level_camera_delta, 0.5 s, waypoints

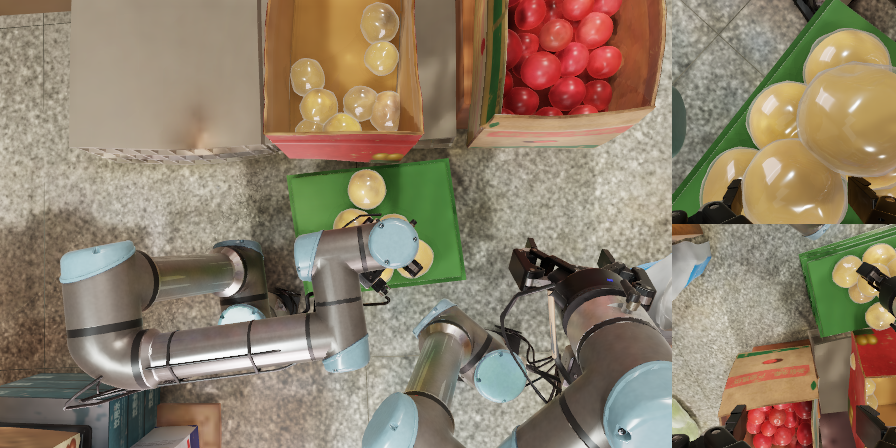R 235 691 12, 8 89 45, -99 1 16, 87. L 19 1091 24, 0 100 0, -72 0 70, 85. Camera 1205, -9 99 7, 100 9 0

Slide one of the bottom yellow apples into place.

R500500500500500500501 L500448501499500500501
